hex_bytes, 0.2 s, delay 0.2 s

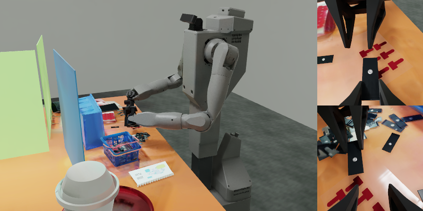R -213 819 1956, -1 58 -82, -99 11 9, 38. L -186 818 1878, -11 50 86, 99 8 8, 21. Camera 883, 0 34 94, 100 0 0

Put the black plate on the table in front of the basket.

8368088597BE80E83D9257998827618347D37D7CFE
